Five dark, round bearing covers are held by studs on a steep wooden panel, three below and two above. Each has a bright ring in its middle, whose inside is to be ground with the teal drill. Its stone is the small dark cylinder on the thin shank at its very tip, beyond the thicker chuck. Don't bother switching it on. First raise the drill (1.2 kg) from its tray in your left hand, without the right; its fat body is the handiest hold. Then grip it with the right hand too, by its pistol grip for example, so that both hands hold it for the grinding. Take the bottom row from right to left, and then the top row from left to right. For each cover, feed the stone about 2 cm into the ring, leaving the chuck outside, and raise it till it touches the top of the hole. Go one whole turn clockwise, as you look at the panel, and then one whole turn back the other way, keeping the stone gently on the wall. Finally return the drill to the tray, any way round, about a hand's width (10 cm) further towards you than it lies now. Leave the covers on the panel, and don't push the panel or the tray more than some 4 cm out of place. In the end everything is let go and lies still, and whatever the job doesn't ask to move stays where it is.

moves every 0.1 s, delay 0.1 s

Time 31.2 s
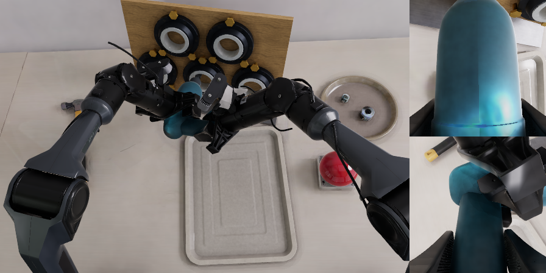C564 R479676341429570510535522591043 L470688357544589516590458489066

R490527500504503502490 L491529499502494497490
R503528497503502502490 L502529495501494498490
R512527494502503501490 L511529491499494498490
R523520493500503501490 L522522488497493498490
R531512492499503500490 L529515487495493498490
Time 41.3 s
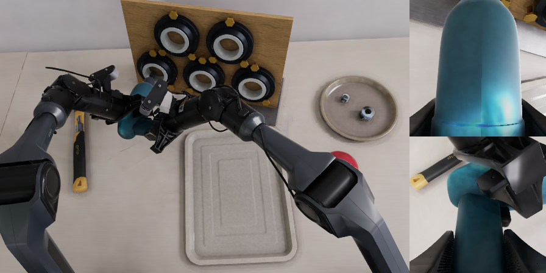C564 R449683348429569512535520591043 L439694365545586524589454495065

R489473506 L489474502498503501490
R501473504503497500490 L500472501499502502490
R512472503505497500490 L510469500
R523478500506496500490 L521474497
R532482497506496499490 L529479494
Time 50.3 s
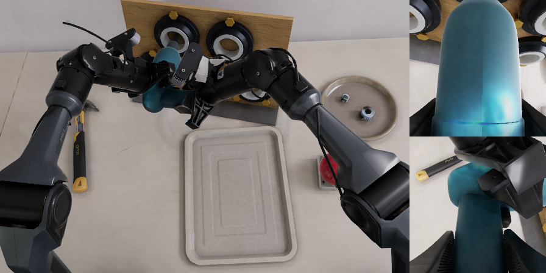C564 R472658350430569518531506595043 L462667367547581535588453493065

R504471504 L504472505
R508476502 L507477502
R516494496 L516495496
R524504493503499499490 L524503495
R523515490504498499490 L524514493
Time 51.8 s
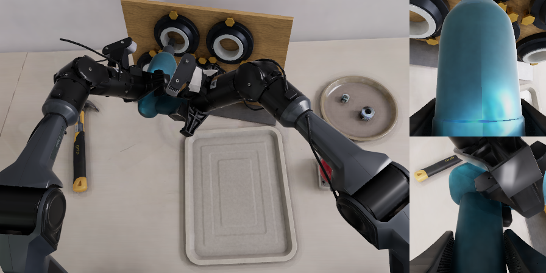C564 R467662350430569518531507595043 L457670367547580538588455486065

R490472508 L489476506493495497490
R501471507503499499490 L500474504493494497490
R511470506505499500490 L509472503494493497490
R522476503506499500490 L520477501495493496490
R530482500506499500490 L527483499495492495490
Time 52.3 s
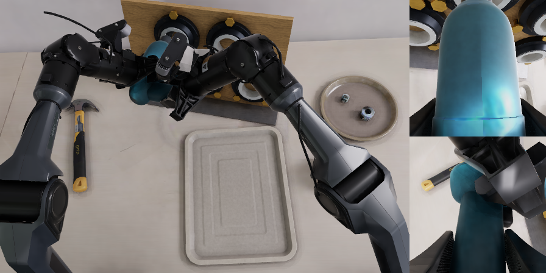C564 R468653351431570516533511594043 L458662369545582534589458484065

R533493496506498500490 L531494495495492494490
R532502494507498500490 L531503494496491494490
R512494501507498500490 L511496501498492494490
R493483506506499500490 L494486509499492494490
R478482509504501501490 L480486511499493494490
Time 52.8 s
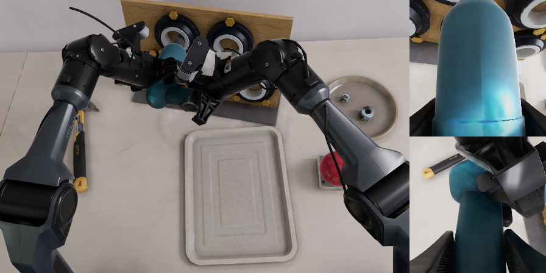C564 R475654350431571514529509595043 L465662367544584532590458488065

R470488510504502501490 L471491511499494494490
R469502507505502502490 L469505508499494495490
R472513503505500501490 L472517504498493494490
R484523499505499500490 L483526498496493494490
R491528496505499500490 L490531495496493494490
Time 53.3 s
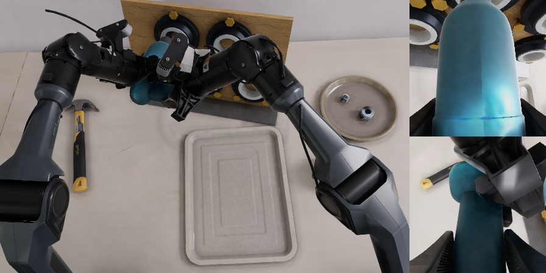C564 R466657351432571516532509594043 L456666369545582534589457485065

R503527493505499501490 L502529491496492494490
R512525491505499501490 L510527488495492495490
R522519489 L520522486493492495490
R530512489 L528516486492492495490
R532499493 L531504489491492494490
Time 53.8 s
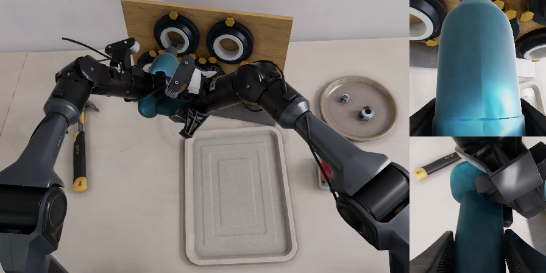C564 R471665348431569519531504595043 L461672366545580539589458482065

R532488495 L531494491490492494490
R525477498 L524484495490492495490
R519468500 L520476498490493495490
R508464504497502500490 L511472503492494494490
R500460507 L503468508494495494490
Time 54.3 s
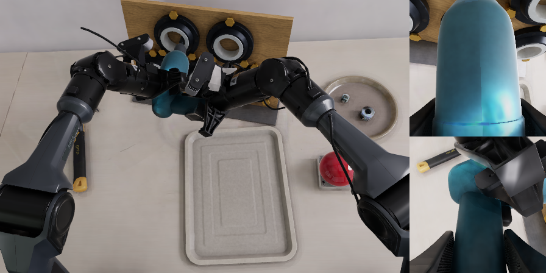C564 R478659348430569517529506596043 L467667365543583535590458488066

R488465510 L492471511497495494490
R479470512503502500490 L481474514499496495490
R470482510504502501490 L473486513500495496490
R468492509505501501490 L470496511500495496490
R475497506505500501490 L477500509499494495490
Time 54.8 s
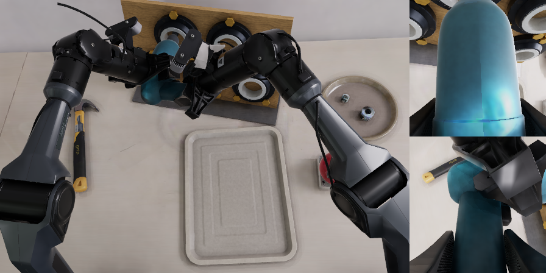C564 R470652351431571516532510594043 L460661369544583534590458486066

R491502500506499500490 L492504501497493494490
R502504496506498499490 L503506496496492493490
R506506494506497500490 L506508493496492494490
R505505494506497500490 L505507493496492494490
R504503495506497500490 L504505495496492494490
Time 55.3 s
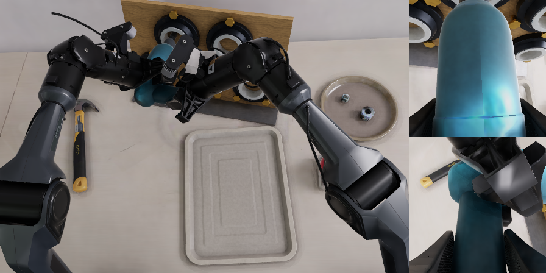C564 R470656350431571516533511594043 L460665367545583534589458485066

R504501496506497500490 L504503496496492494490
R504500496506498500490 L504502496496492494490
R504500496506498500490 L504502496496492495490
R504500496506498500490 L504502496496493495490
R502499497506497501490 L502500497496492494490
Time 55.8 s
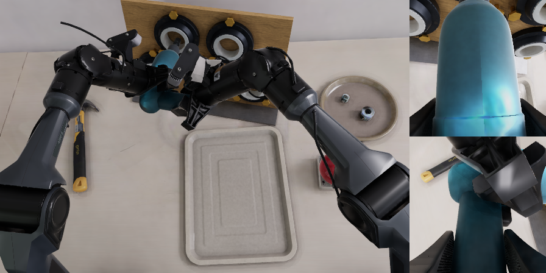C564 R472658348431571517533510594043 L462667365545582534589457485066

R501498499506497500490 L500499499496492494490
R500496500506497500490 L499498500496492494490
R499495500506497500490 L499497500496492494490
R499495500506498500490 L499497500496493495490
R499495500506498500490 L499497500496493495490
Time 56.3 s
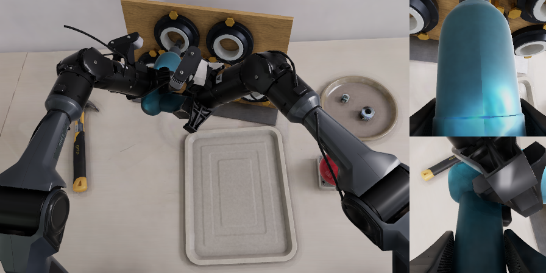C564 R472659347431571516533510594043 L462667365545582535589458485066

R499495500505498500490 L499497500495493495490
R499495501505498500490 L498498500495493495490
R499496501504498500490 L498499500496493495490
R498496500 L500499500496494496490
R498497500 L500500500496495497490
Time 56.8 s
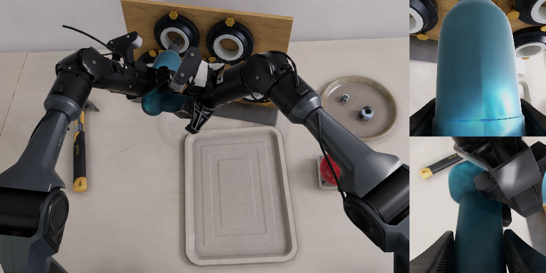C564 R472658347431571518530505595043 L462666365546582535589456487066

R498498500 L500501500497495497490
R498498500 L500501500497496498490
R498499500 L500501501498496498490
R498499500 L500501501498497498490
R498499501498502501490 L500501501498497498490
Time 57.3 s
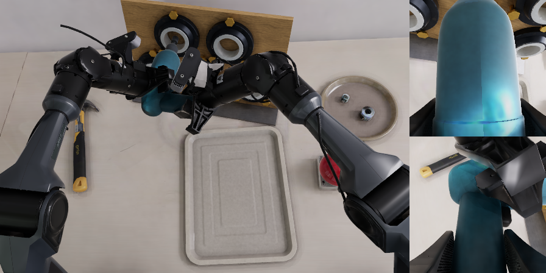C564 R472658347431570518529504596043 L462666364546582534589455488065

R499499501498502501490 L500501502499497499490
hold
L500501502
L500500502
R496497489 L497498491
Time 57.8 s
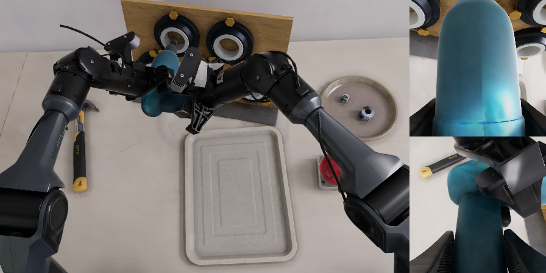C564 R472658347431570518529504596043 L462666364546582534588454490065

R494494478 L495495479
R505492469 L507493471
R517491468499502501490 L519491470500501500490
R518494479 L520493481
R525497486 L527495488
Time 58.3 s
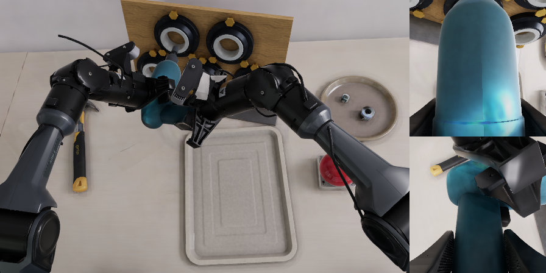C564 R476654337432571518531505595042 L465664354547582532588453491065

R531499490499502501490 L533498493501501500490
R539500491 L541499493
R542500491498501500490 L544499493500501500490
R542499491498501500490 L544497495
R541499492498502500490 L543498495500502500490
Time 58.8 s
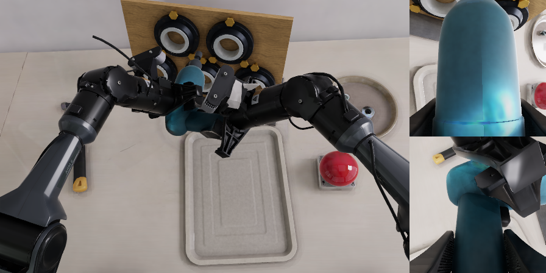C564 R490653333432571519533506594042 L480662349548582531588453490065

R529501494 L531500498
R522505505 L523504509
R516506513 L517506518
R515507517 L516506521
R511507514 L512507518
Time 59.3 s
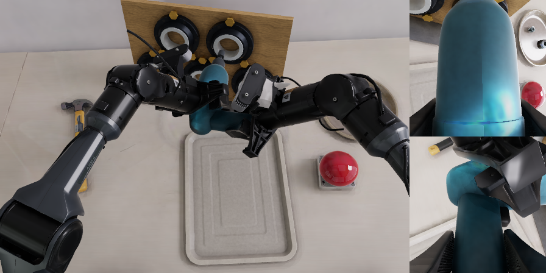C564 R500653334433571521535506593042 L491663351549582530587452489065

R507506512 L507507516
R504505511 L504506515
R502504510 L502505515
R501504510 L501505514
R500504509 L501505513
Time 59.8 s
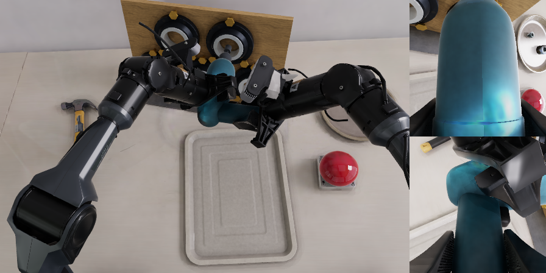C564 R503655339433571520535506593042 L493664356549582529587452489065

R500504508 L500505513
R500503508 L500505512
R500503505 L500504509
R499502502 L499503507
R499502500497499502490 L499503505
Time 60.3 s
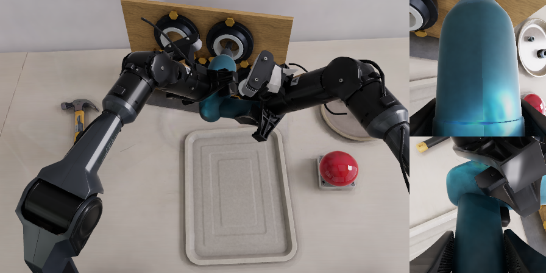C564 R503656342433571520535506593042 L494665359549582529587452489065

L499503504
L499503504
L499502504
L499501504
L500500503
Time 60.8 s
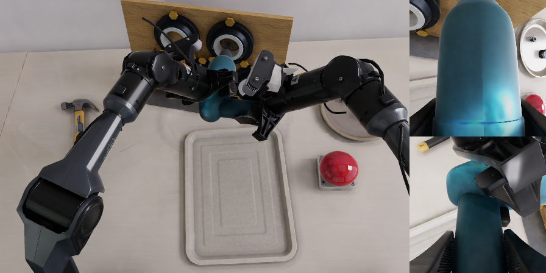C564 R503656342432571519534507594042 L493666359548583529588453490065

R499499498 L500500503
R499499498 L500500502
R499499498
R499499498
R499499498
R501486501 L501487505
R502473504 L503474508
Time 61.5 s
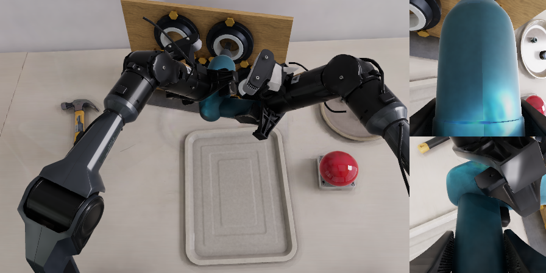C564 R504656343432571519534509594042 L494665359548583529588453491065

R505472504 L506472507
R507478500 L507478503
R514496493 L515495497
R523507490502498498490 L523505494
R523519487503498498490 L523516492
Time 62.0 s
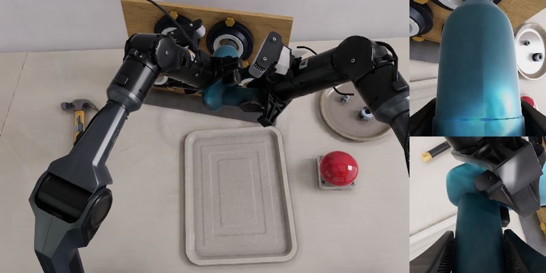C564 R507649344431570518536512593042 L497659360547584528588454492065

R520527486503498498490 L520524491503501500490
R509531487503499497490 L510529492503502500490
R501533488 L503533491502503500490
R490530490498501498490 L491532493501503500490
R480527492496501499490 L482530494500503500490
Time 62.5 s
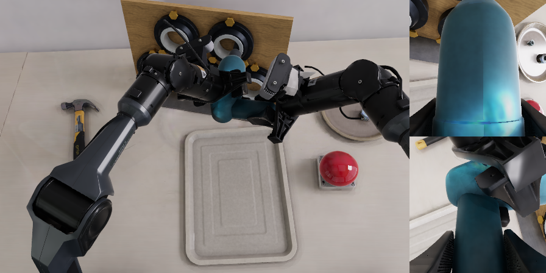C564 R509658342431569522534504594043 L499667359547582533588453492065

R472517495496501499490 L473521497499504501490
R466508499496500500490 L467513500498504502490
R468495502496500500490 L469500502497503502490
R470486504497499499490 L471490502497503502490
R480478504 L479482502496502502490
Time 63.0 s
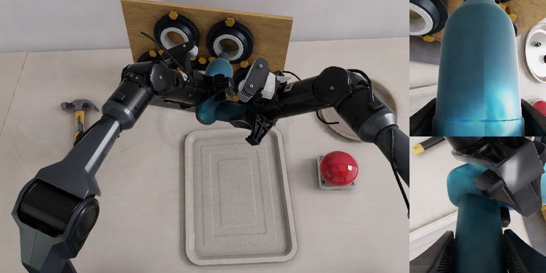C564 R499659343432570521538509592043 L490669361549581533587452489065

R487474504500496498490 L486476503497502502490
R501474503502495498490 L499474502497501502490
R511474501504495497490 L510473500498501501490
R522481497505495497490 L519479498
R530488494506495497490 L527485495
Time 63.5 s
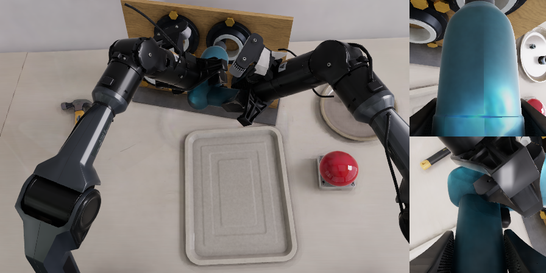C564 R499649346431570518539515591043 L490659363548582531588453490065

R533500490506495496490 L531497492
R534509487506494497490 L531506490
R513503493506494497490 L511500497
R494494500506495496490 L493491504502502500490
R479495502505497496490 L479493507502503500490
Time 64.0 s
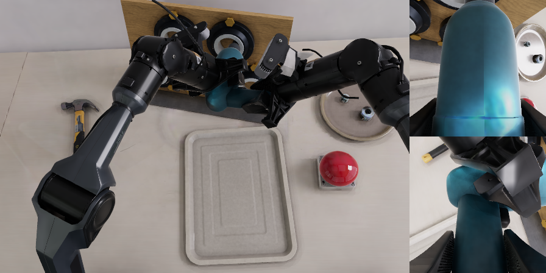C564 R507649344430569517537514592042 L497660361546584529588453494065

R470499503505497496490 L470497508503503500490
R469512500505496497490 L469510503503503501490
R470522497505495497490 L470521499502502501490
R481532492504496497490 L481529495502503501490
R491537490504496497490 L491534492501503501490
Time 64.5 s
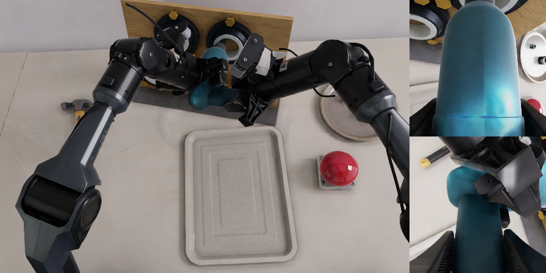C564 R497653345432571519538513592042 L488663362548582530587452492065

R503535487505496498490 L502532489501503502490
R512534484503495498490 L510531485500502502490
R522529483501495498490 L520527483497502502490
R531522484500496497490 L528521483496502502490
R534508486499497497490 L531508485496503502490
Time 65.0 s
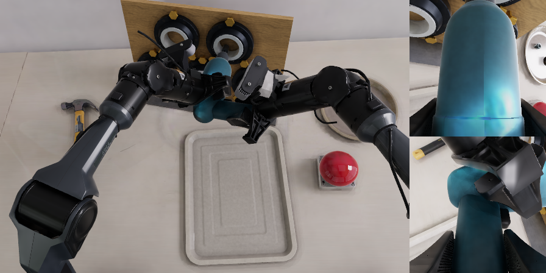C564 R502661342431568523537507593042 L493670360548580534587452490065

R534498489499497497490 L531498488496503502490
R527486492498497497490 L525487492496503502490
R521478495497497497490 L520479495496503502490
R510473499497498497490 L509475500498504502490
R502470502499499496490 L502471504500504501490
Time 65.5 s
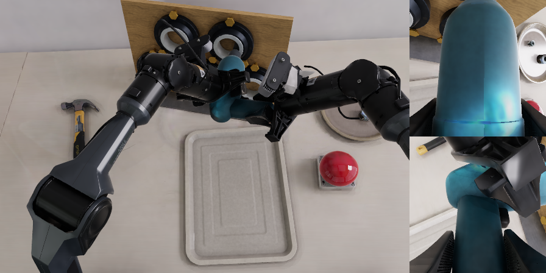C564 R509656342430568520536509593043 L499666359546583531588453494065

R490474504501499496490 L490475507502504501490
R479478506503498496490 L480478510504504501490
R471490504504497497490 L472489510505504500490
R469501502504496497490 L469499507504504501490
R475506499504496497490 L476503503504504501490
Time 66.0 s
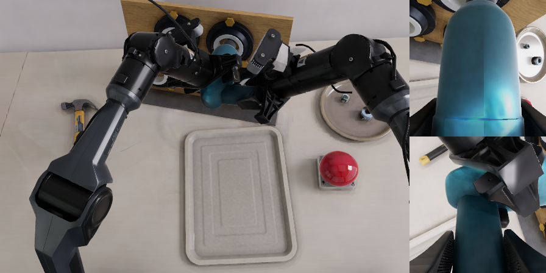C564 R502648346431570519538512592043 L493659362547583529588452495065

R489510494504496498490 L489507497503504502490
R500512490504496498490 L500508494503504501490
R505512488504495497490 L504508492503504501490
R506511487504495497490 L505507491503504501490
R506509488504495497490 L505504492503504501490
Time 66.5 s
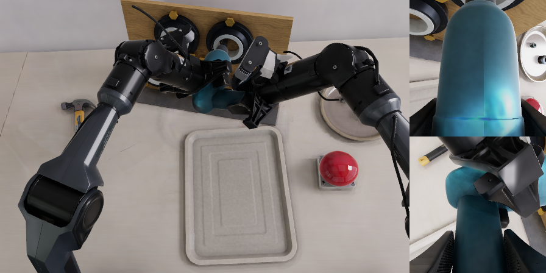C564 R500652344432570519539513591043 L491663361548583529587452495065

R506508489504495498490 L505503493503504502490
R505507489504495498490 L504503493503504502490
R505507489504495498490 L504503493503504502490
R505507489504495498490 L503503493503503502490
R503505491505495498490 L502501494503503502490
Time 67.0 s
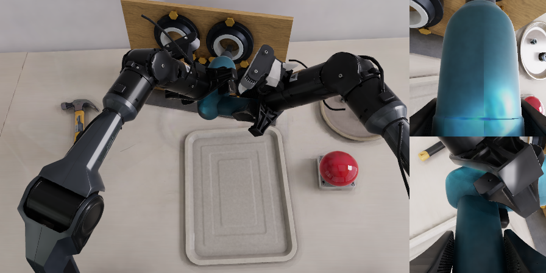C564 R503655342432570519539513591043 L493666359548583529587452494065

R502503492505495498490 L500499496503503501490
R500502493504495498490 L499497497503504502490
R500501494504495498490 L498497498503504502490
R500501494504495498490 L498497498503503501490
R499501494504495498490 L498497498503503501490
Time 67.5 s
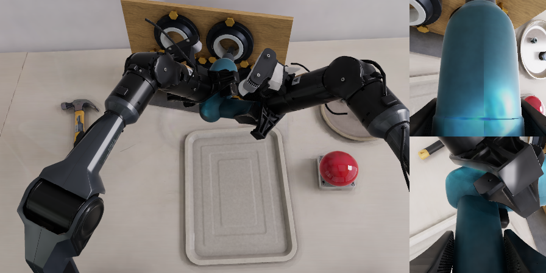C564 R503655341431570520539512591043 L494666358548583529587452494065

R500501494504495497490 L498497498503503502490
R500502495503496498490 L498499498502503502490
R500503496502496498490 L499500498501503502490
R500503498501497498490 L499502499501503502490
R500503498501497498490 L499502499
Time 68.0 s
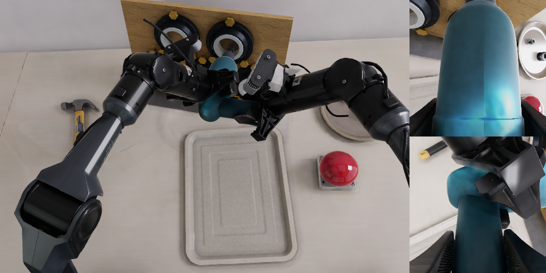C564 R503654341431569521537509592042 L494665358548582531587452492065

R500503498501497498490 L499502499
R500503498501498498490 L499502499
R500503498 L499502499
R500502498 L499501499
R500502499
hold
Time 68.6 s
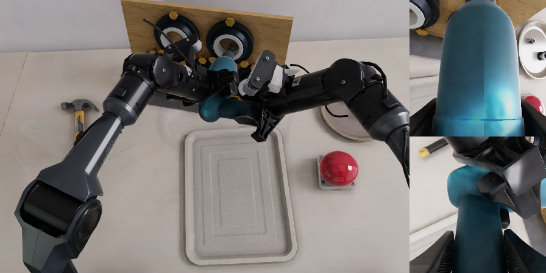C564 R503654341432570521537508593042 L494665358548582531587452492065

hold
R499498492 L498498492
R497495485 L497494485
R495490474499500500540 L495490474
R494487467499500500540 L494486467
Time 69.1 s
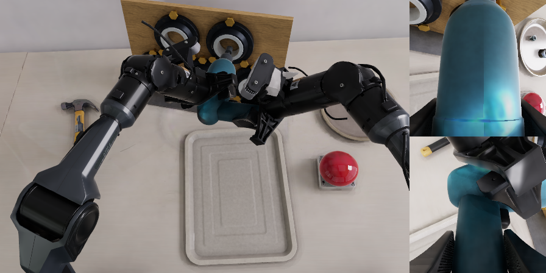C564 R501653337432570520534507594047 L492664354547583530588453490065

R496484463499502500540 L493486463
R505491473495510500533 L493481462498494495490
R514490494495515502517 L499486468500497494490
R518484510497516504507 L505495474502502494490
R521476519499516506500 L512508480504508495490
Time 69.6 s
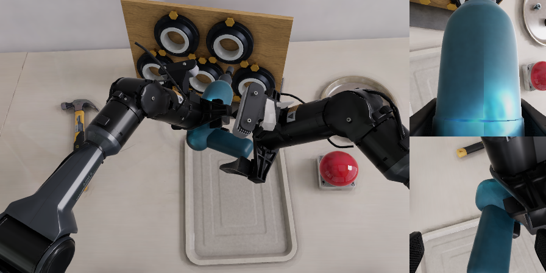C564 R498643318429568516523501597099 L489664339545585526589460476065

R524470522500517507500 L517516482504511496490
R520477523498516506500 L514509489501505495490
R520475522499516507500 L513509489502505495490
R521473520499515508500 L514511487503506494490
R521473520499515508500 L513518484505509495490
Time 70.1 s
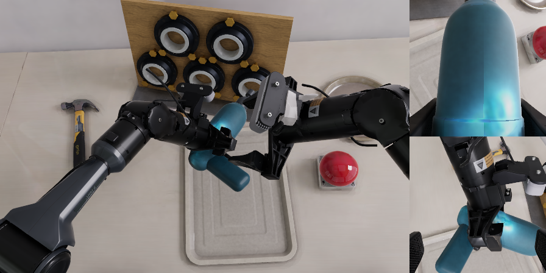C564 R503631318426563523525495597099 L493674332549584521580466451065

R520474519498515508500 L512523479504511497490
R516484519497514506500 L510524476504512498490
R514491520495514505500 L508524475505512498490
R511497521494514505500 L504525476505511499490
R510500522493514504500 L501526476505510500490
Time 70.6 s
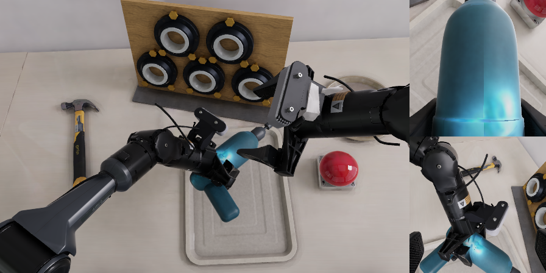C564 R505623317423559527527491596099 L495687321552584516561477424065

R510501522493514504500 L501515484501503498490
R510502522493514504500 L498515483501503499490
R510502522493513504500 L497518480501504500490
R510502522493513504500 L497514484
R508502519494512504500 L497517484498500499490
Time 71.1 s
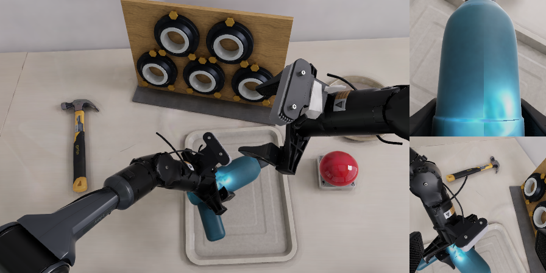C564 R507623319424558529530493595099 L493696315550585516544491411065

R504502514495509503500 L498518484496498499490
R501503509496506502500 L498518486496497499490
R500505505496504501500 L498517487494496499490
R500504502 L499516490492494498490
R501503501 L499516492490492497490
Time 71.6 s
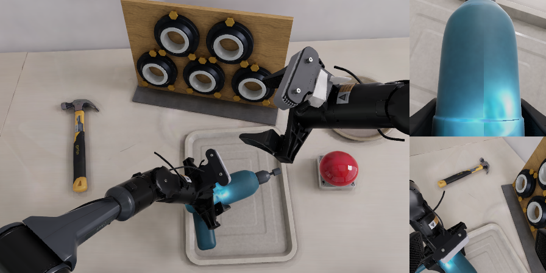C564 R508623323424557533538498592099 L491702311550585518535499406065

R501503500 L500515493490490497490
R500502500 L500514492489490497490
L500513492489490497490
L501513490488491497490
L501513490488491497490
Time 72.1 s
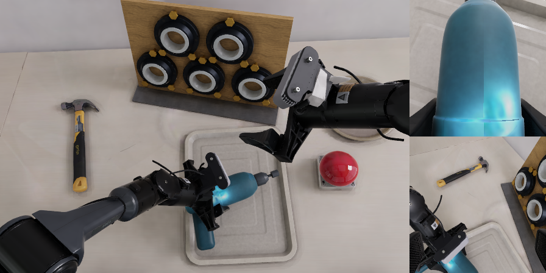C564 R508623323425557533539498592099 L491706312549585520536501407065

L501510489488491497490
L502507489488491496490
L502505488488491496490
L502504489488491496490
L502505488488491496490
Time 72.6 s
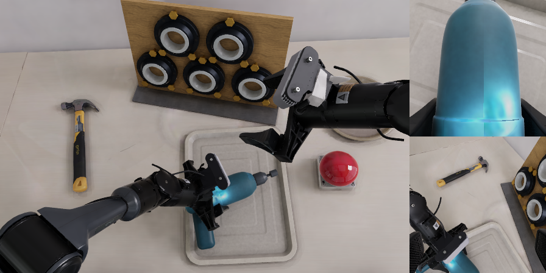C564 R508623323425557533539498592099 L491707313549585521537502407065

L502505488487491496490
L502504489488492496490
L502502491490494497490
L501501494494495498490
L501500497496496499490
